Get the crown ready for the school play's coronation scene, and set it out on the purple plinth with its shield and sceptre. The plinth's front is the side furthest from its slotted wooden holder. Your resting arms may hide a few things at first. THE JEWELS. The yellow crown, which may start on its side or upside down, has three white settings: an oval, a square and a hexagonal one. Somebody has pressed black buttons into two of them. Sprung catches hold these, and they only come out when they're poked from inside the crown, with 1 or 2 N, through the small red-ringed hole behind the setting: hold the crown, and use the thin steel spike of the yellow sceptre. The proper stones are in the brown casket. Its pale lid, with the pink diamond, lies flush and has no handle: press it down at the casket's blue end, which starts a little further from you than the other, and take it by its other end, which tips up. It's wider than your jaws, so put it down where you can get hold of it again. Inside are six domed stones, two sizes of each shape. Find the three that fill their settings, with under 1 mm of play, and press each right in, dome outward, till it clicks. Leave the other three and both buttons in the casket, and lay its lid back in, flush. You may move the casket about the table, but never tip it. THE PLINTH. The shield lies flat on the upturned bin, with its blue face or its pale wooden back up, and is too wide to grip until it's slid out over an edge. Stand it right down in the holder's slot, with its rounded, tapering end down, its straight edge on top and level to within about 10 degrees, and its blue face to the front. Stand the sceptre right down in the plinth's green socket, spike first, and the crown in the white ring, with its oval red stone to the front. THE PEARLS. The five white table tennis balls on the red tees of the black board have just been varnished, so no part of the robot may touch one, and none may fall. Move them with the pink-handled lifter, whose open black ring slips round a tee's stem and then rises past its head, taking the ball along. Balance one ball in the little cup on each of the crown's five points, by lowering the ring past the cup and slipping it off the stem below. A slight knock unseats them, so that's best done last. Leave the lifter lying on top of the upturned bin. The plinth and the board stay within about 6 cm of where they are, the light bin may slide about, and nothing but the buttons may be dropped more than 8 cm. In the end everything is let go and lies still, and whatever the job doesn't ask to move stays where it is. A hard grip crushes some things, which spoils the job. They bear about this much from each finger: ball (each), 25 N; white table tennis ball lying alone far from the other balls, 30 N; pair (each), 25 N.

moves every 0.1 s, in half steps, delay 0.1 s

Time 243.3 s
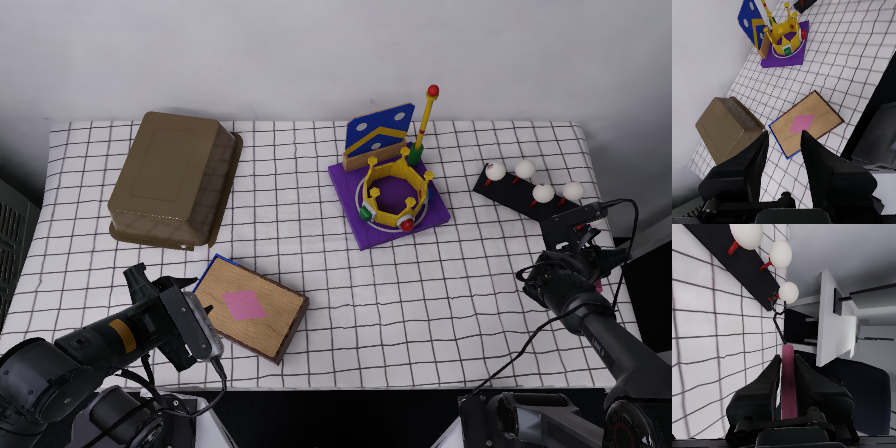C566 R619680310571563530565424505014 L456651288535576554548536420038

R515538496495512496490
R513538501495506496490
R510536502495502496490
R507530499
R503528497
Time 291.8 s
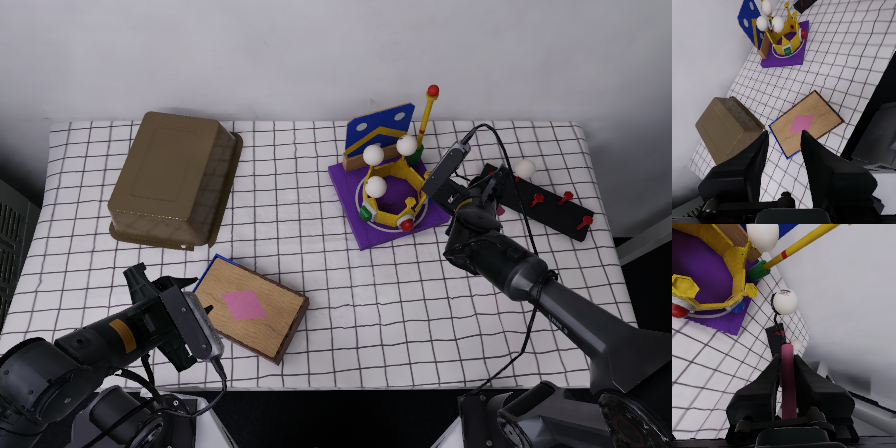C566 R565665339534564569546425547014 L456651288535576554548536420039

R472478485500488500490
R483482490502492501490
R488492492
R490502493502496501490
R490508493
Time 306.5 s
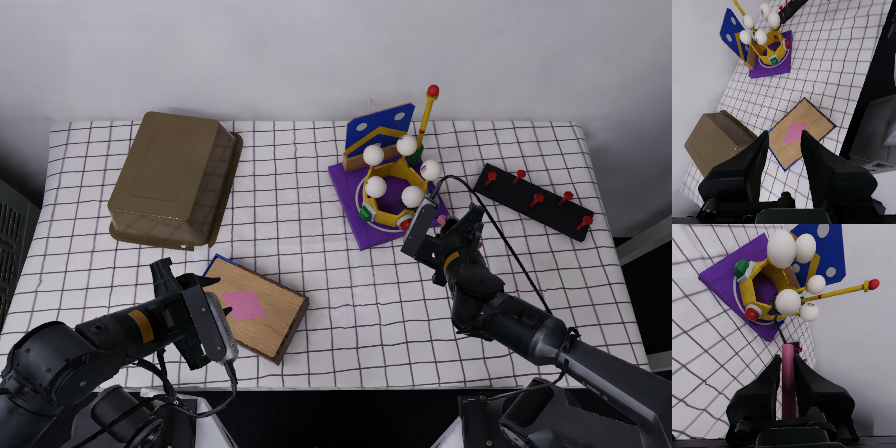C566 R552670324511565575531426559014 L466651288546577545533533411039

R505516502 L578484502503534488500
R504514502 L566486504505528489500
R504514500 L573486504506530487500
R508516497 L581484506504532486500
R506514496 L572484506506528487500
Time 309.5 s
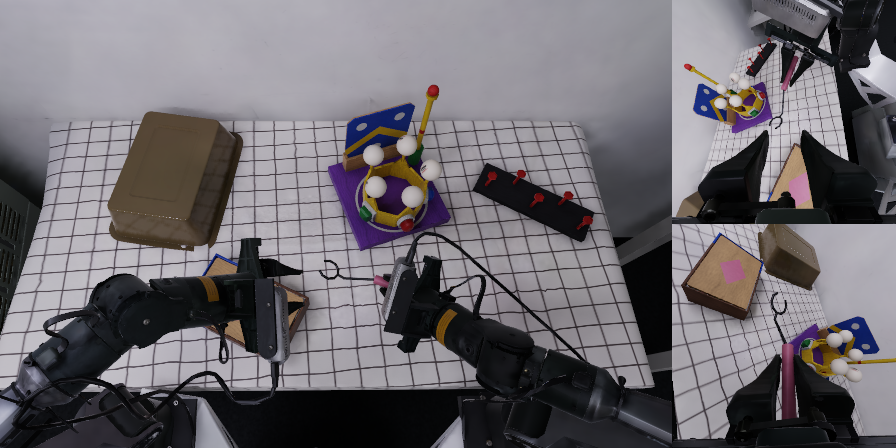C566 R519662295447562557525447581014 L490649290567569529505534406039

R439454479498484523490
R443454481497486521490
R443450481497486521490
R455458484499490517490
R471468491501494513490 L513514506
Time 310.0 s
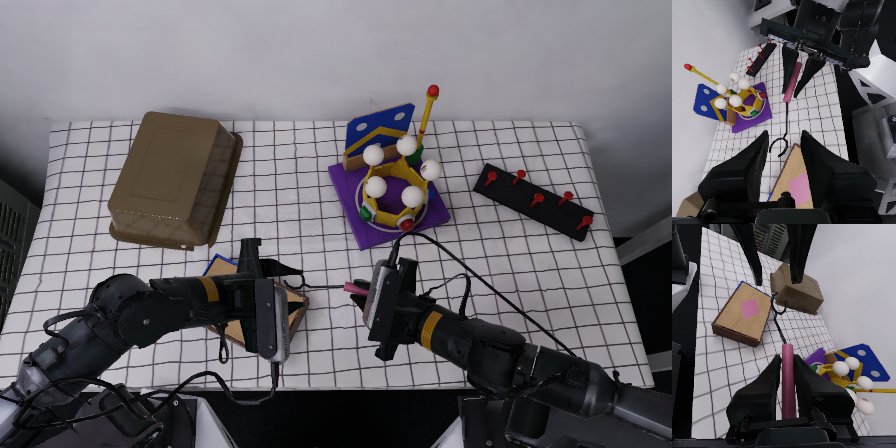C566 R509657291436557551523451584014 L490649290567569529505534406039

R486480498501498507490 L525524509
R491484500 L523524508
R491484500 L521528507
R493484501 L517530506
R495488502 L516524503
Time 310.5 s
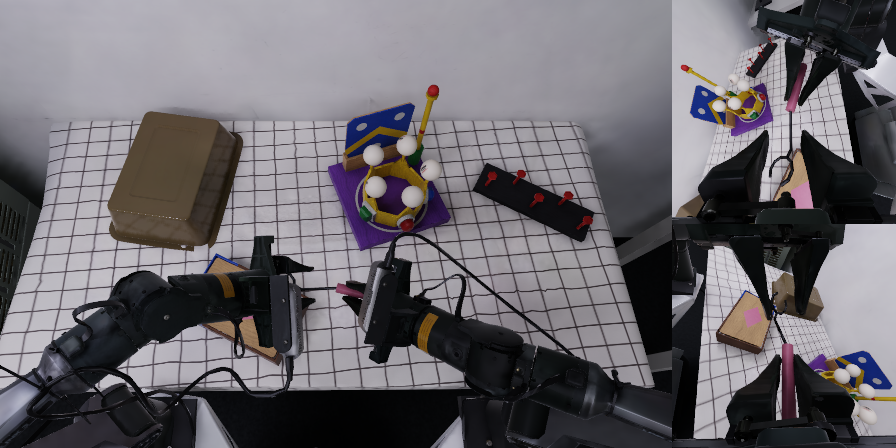C566 R507655291434556551523451584014 L495653293567568529505535406039

R497492501 L514522502
R498496499 L509518500
L507518499
L509520500
L511522500
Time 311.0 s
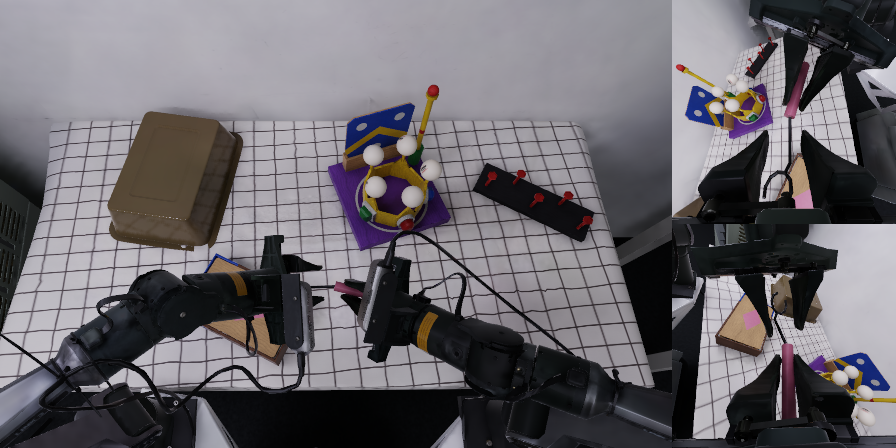C566 R507655291434555551523451584014 L498655294567568529506534406039

L509520500
L503514497
L500510496
L498510495
L498510495
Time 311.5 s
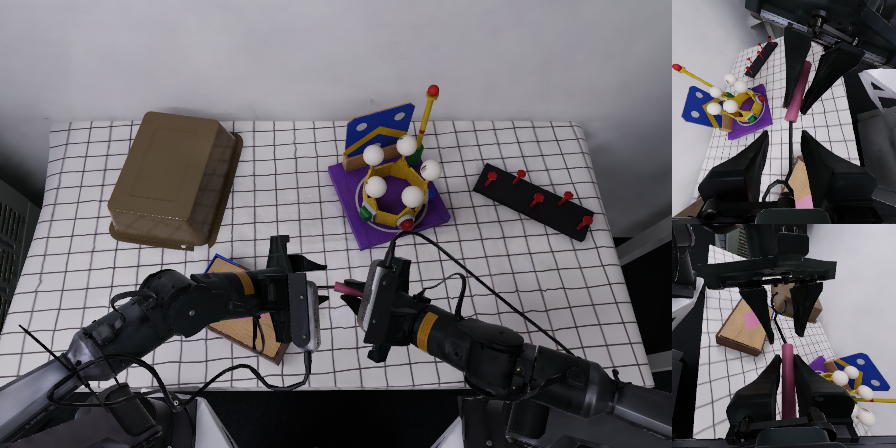C566 R507655291434555551523451584014 L499657294567568529506534406039

L498510495499500502462
L499506497499500502462
L498504499498500499478
hold
hold
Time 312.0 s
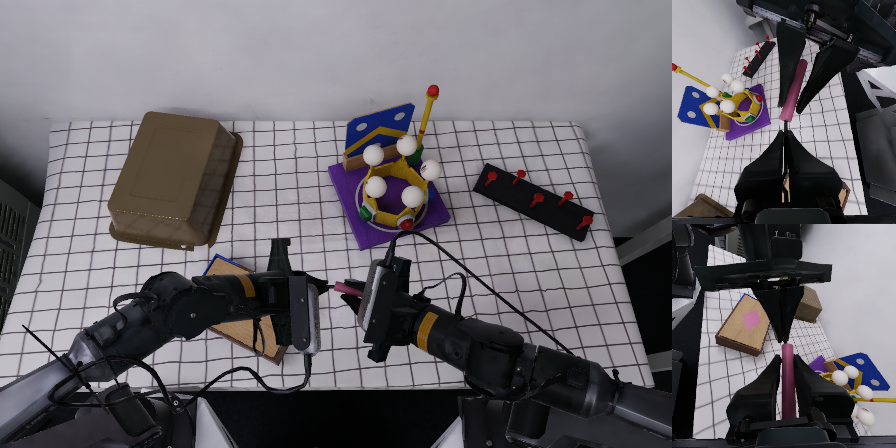C566 R507655291434555551524451584014 L499657293567568528505534406003

hold
hold
hold
hold
hold
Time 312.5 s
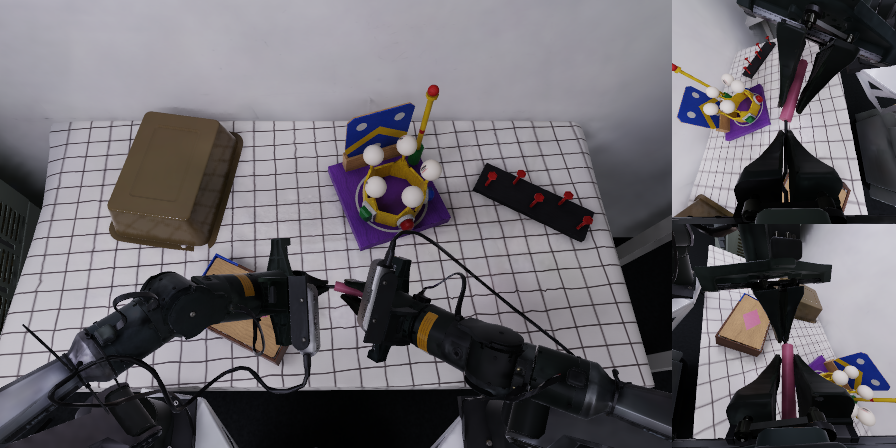C566 R507655291434555551524451584014 L499657293568568528505534406003

R500500500500500500518
R500500500500500500518
R500500500500500500513
hold
L503498497
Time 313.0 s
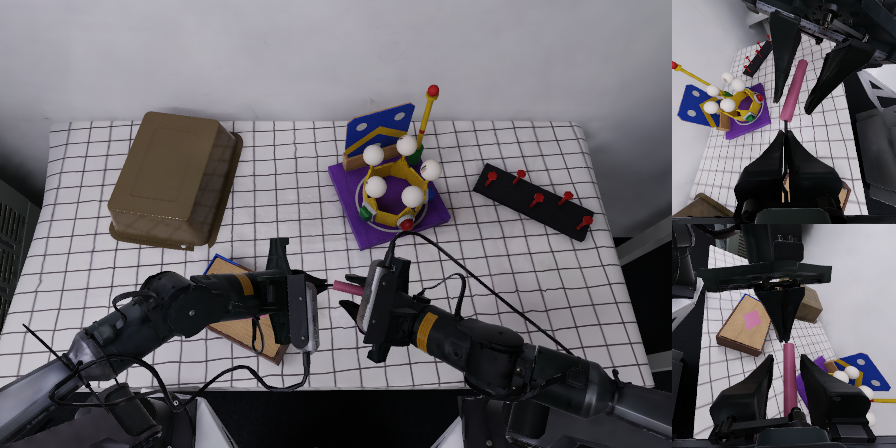C566 R507655291434555550523451584030 L499658294567568529506534406003

L503498497
hold
R518486489
R535472476
R548464467 L493502525499492502498
R553464465 L482506554497482503498
R539480476 L473508575492474503498
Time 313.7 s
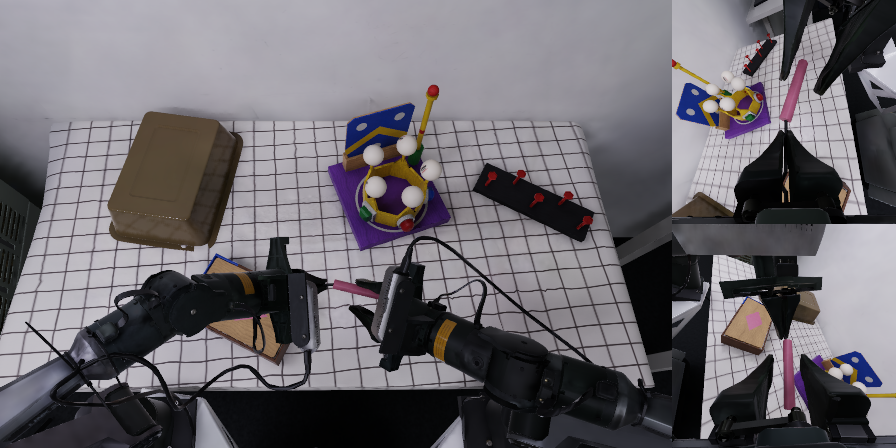C566 R512649286432554551524451584030 L498659297566569530509532406003

R525494489 L467508582492472503498
R511502496 L467508582490472502498
R505502498 L478504554491482500498
R505502498 L473506549492482499498
R505502498 L466508555492478499498
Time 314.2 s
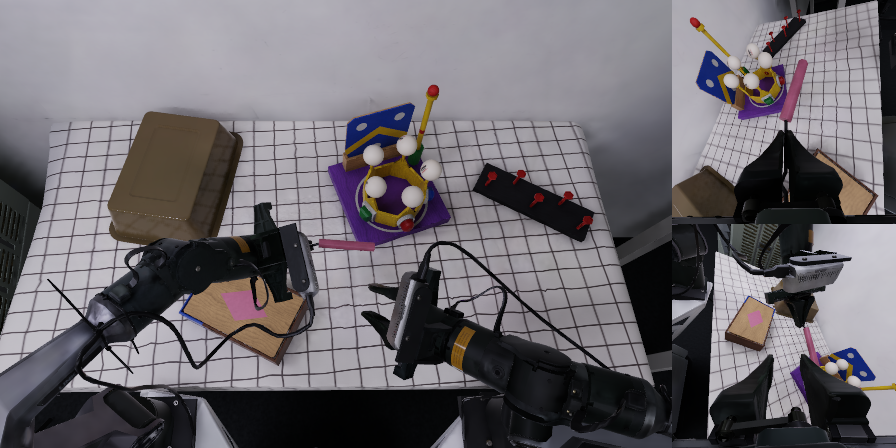C566 R515647285433555551524451584030 L491661313557572538527528408003

R505502498 L459510567489476500498
L471504549492482499498
L468504547492482499498
L461508553492480499498
L451510564490476498498
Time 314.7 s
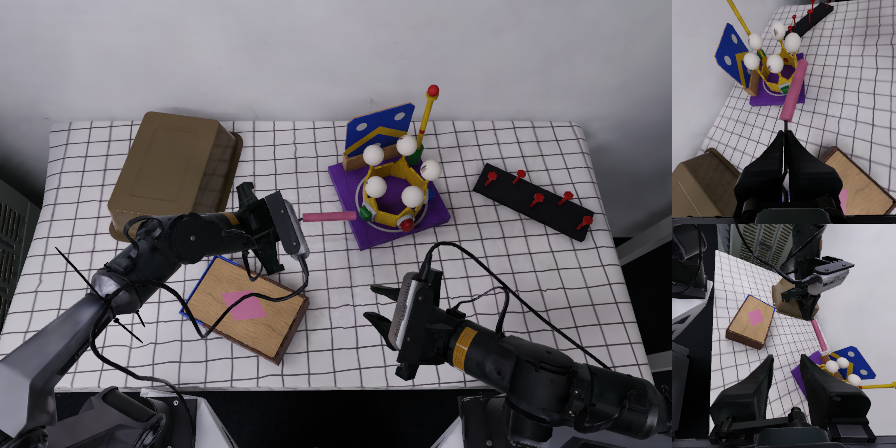C566 R515648285434555551524451584030 L484663324551575542539524411003

L464506545493482497498
L461506542493482497498
L454508547491480496498
L444510556491476496498
L460506539493484497498
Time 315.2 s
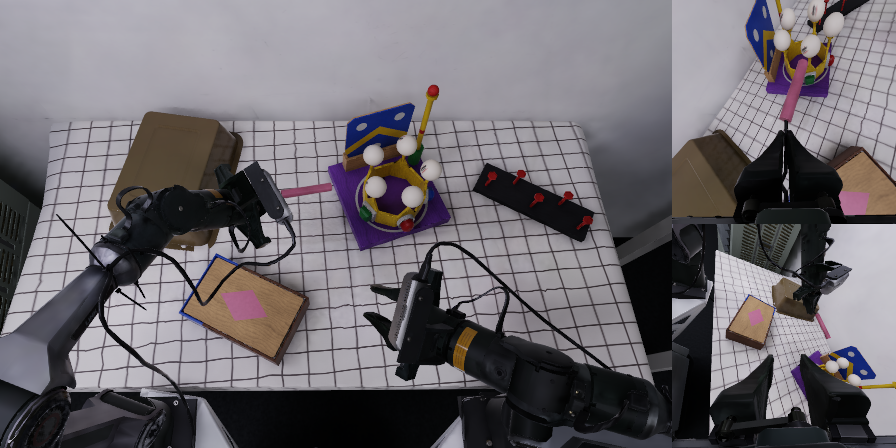C566 R515648285434555551524451584030 L473666336544577547553519418003

L458506536494484495498
L449508541492482494498
L438510549492478494498
L456506535495484498498
L454506530495484496498
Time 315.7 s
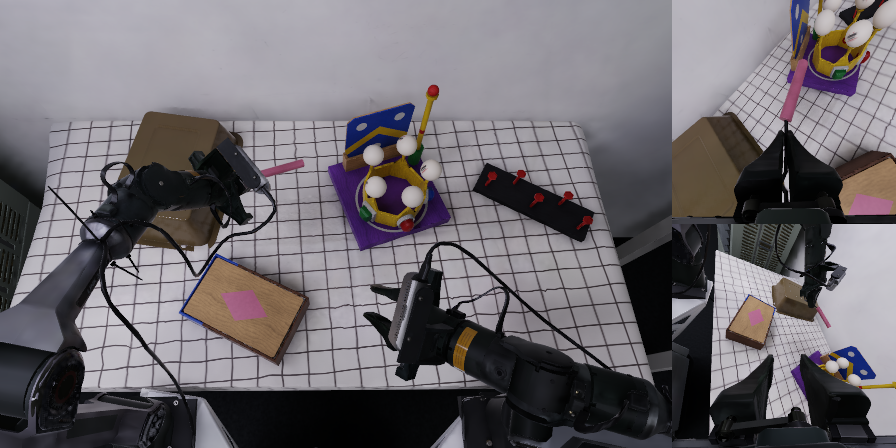C566 R515648285434555551524451584030 L463669345539578549565514425003

L445508534494482495498
L431512541492478494498
L452506529495486496498
L450506523495486496498
L442508526494482493498
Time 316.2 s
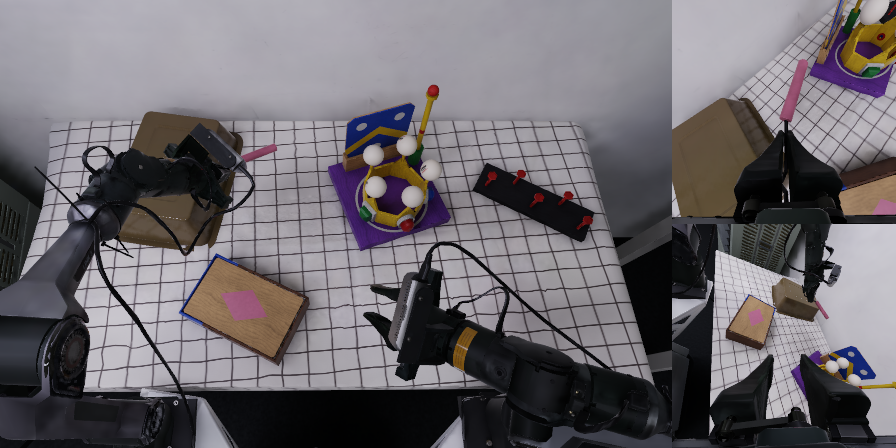C566 R515648285434555551524451584030 L452672351535579550573511433003

L428512533494478493498
L448508523496486494498
L447506520496486494498
L440506521494484493498
L426510524494480493498
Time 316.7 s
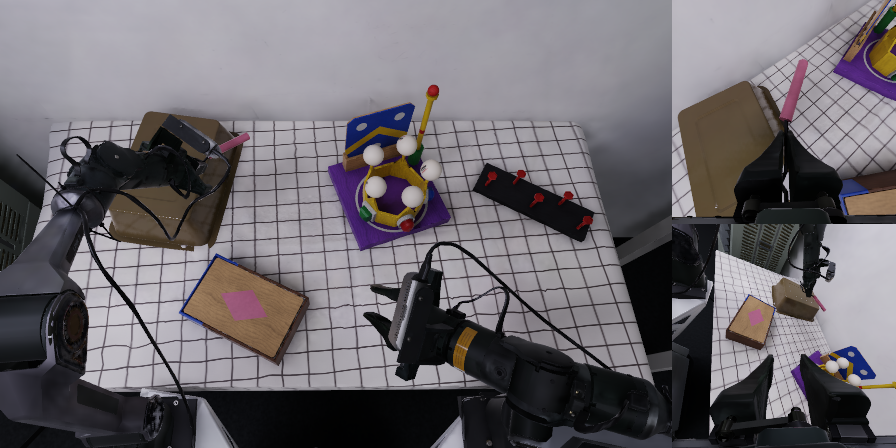C566 R515648285434555551524451584030 L439675357530580552582507443003

L447506516495486496498
L446508513496486494498
L439508514497484492498
L425510515497480492498
L445506510498486495498
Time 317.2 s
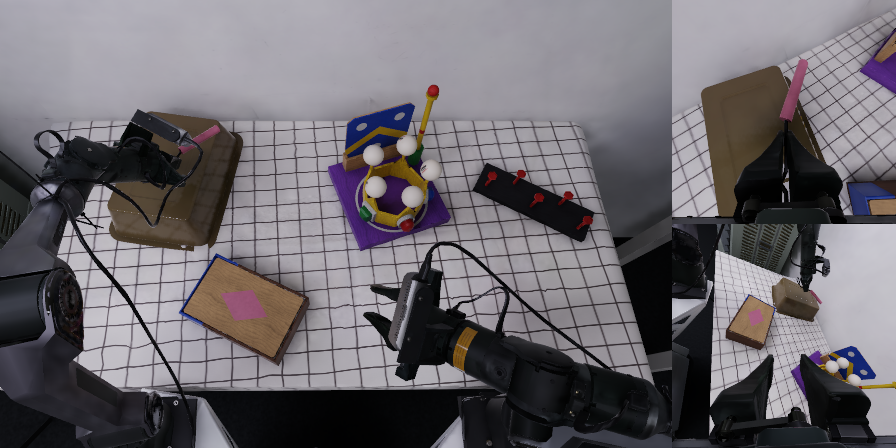C566 R515648285434555551524451584030 L423679361524581554590502456003

L457510507498490495498
L463514505498492495498
L463516505498492495498
L472510505500494496498
L483510503
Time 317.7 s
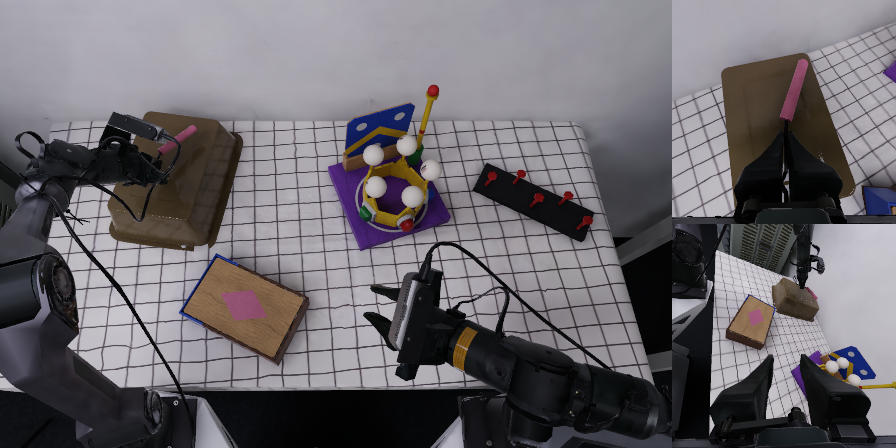C566 R515648285434555551524451584030 L416683362522582553593499462003

L492510503
L496512500
L496512500
L494514499
L496516498
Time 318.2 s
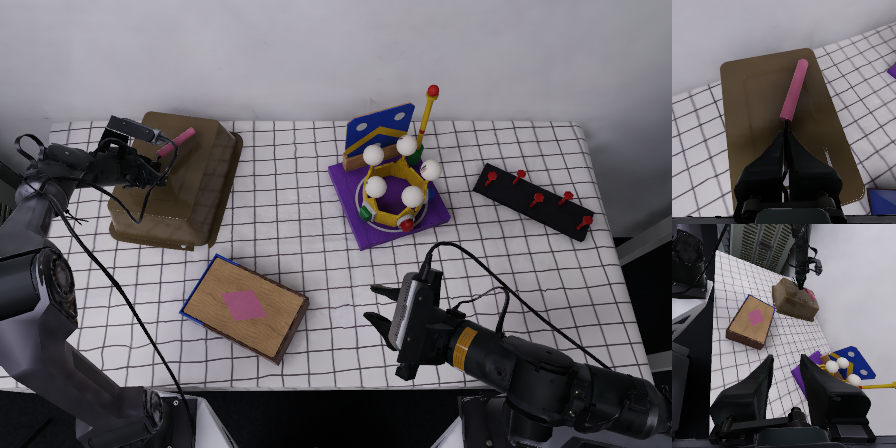C566 R515648285434555551524451584030 L415686362524581553592498462003

L496516498
L498512499
L498506499
hold
hold
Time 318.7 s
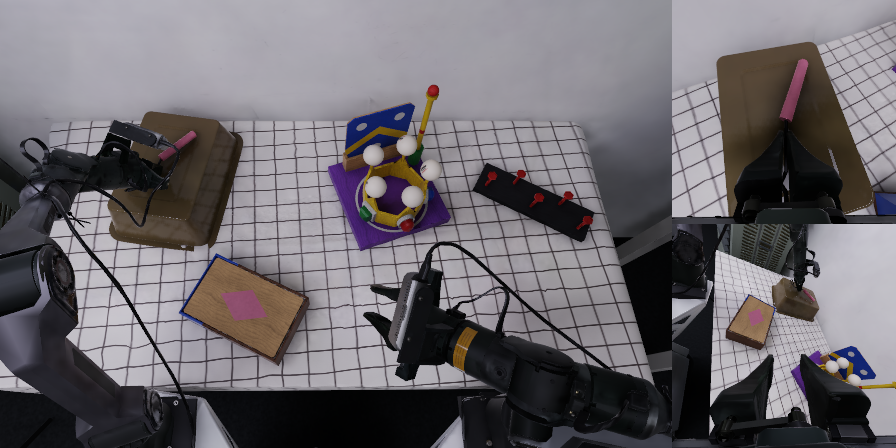C566 R515648285434555551524451584030 L415687362524581553593498462003

hold
L498498499500500500526
L498498499500500500526
L498498499500500500516
hold
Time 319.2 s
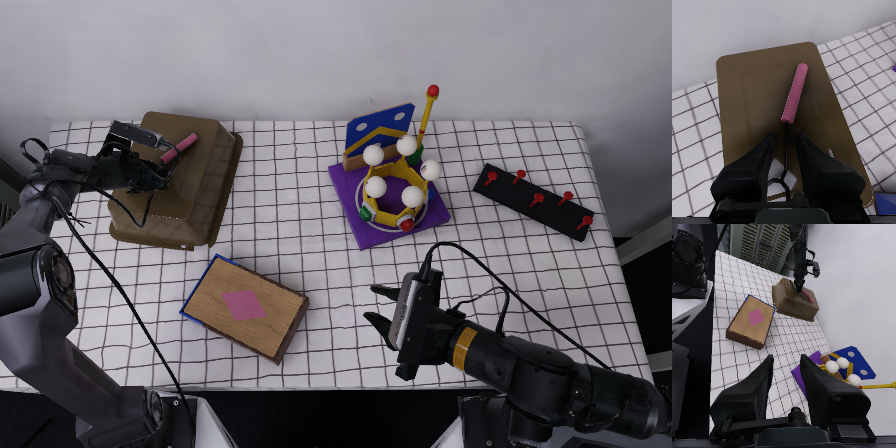C566 R515648285434555551524451584030 L415688362524581554593498462028

hold
hold
hold
L497484492
L491468485
L489454480
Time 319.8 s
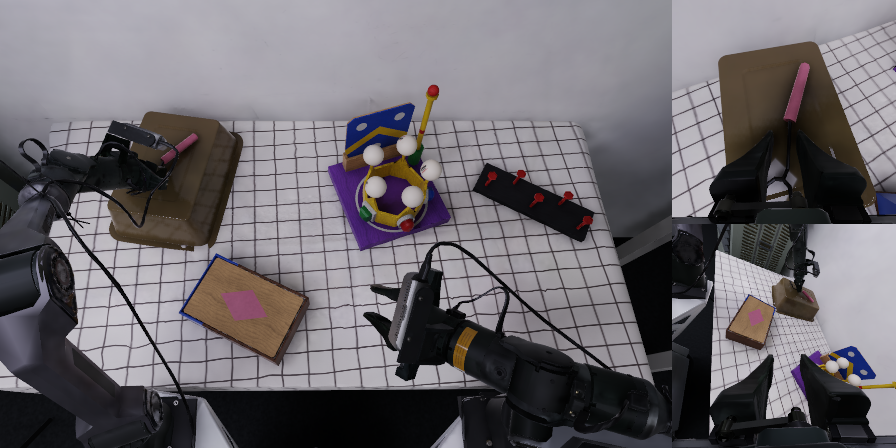C566 R515648285434555551524451584030 L414686362523581554593499463028

L493444477
L498436479
L499430482
L500422489
L501418492
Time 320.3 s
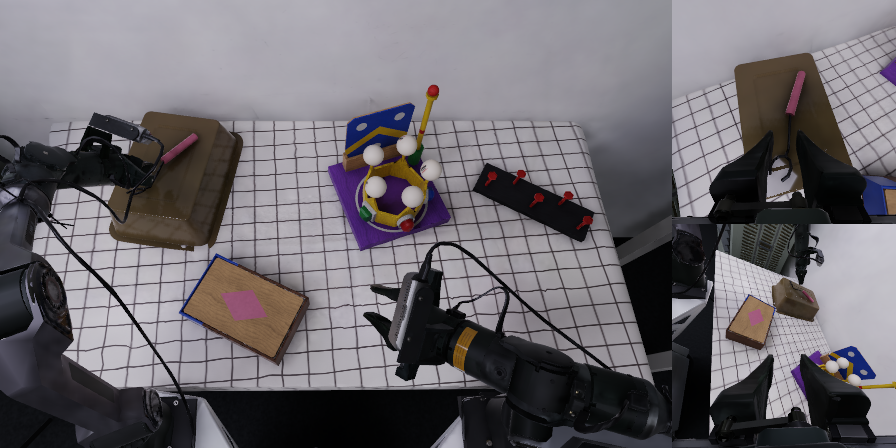C566 R515648285434555551524451584030 L412673358523581554593499462028

L502442495
L502468495
L504486495
L502490496
L501490498
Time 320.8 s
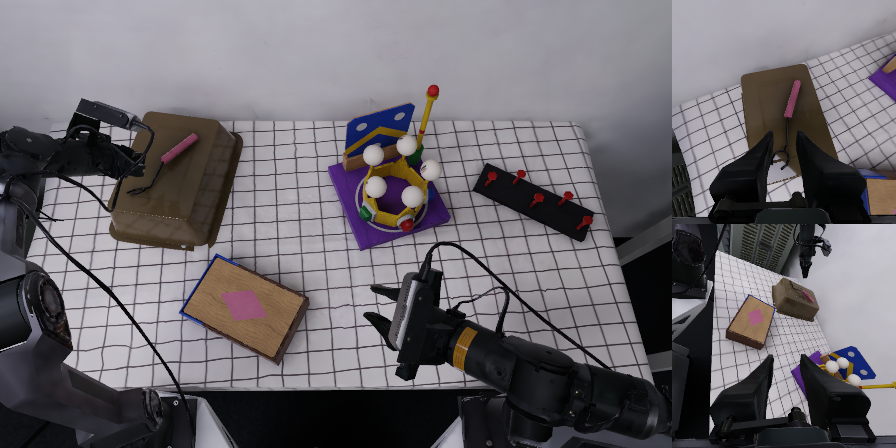C566 R515648285434555551524451584030 L412668358523581554593498462028

L502494501
hold
hold
hold
hold
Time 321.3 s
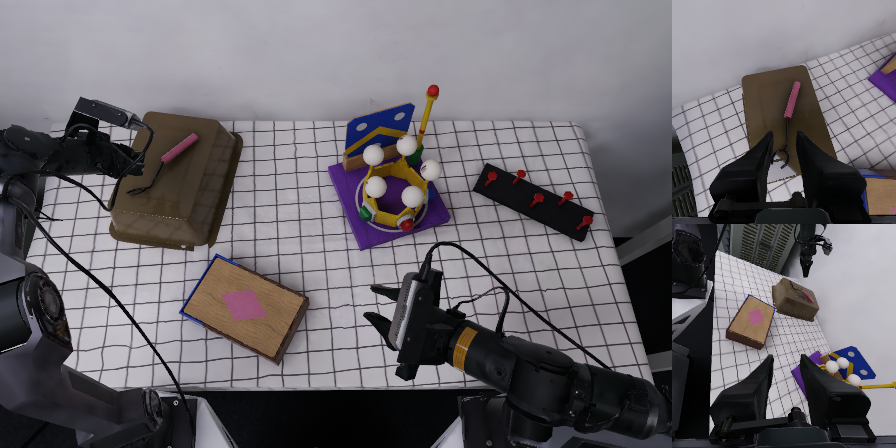C566 R515648285434555551524451584030 L412668358523581554593498462028

hold
hold
hold
hold
hold
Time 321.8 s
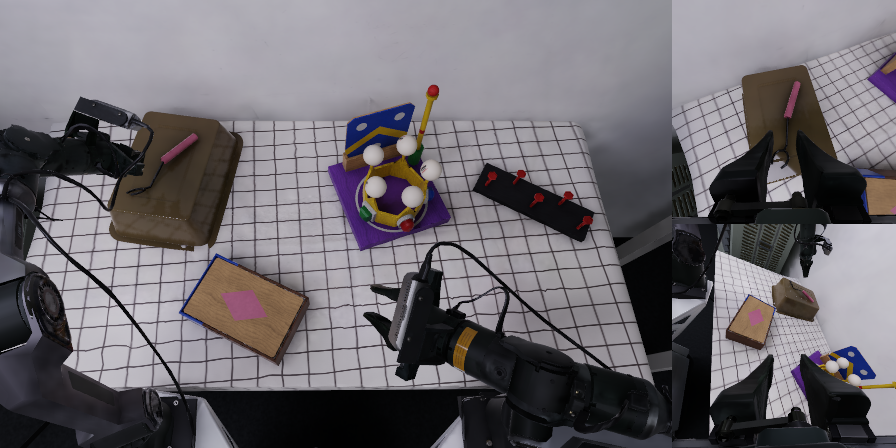C566 R515648285434555551524451584030 L412668358523581554593498462028

hold
hold
hold
hold
hold
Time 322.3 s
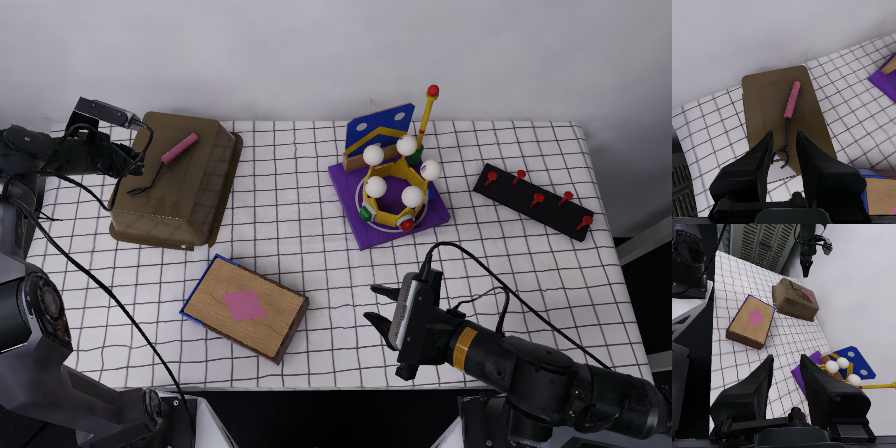C566 R515648285434555551524451584030 L412668358523581554593498462028

done
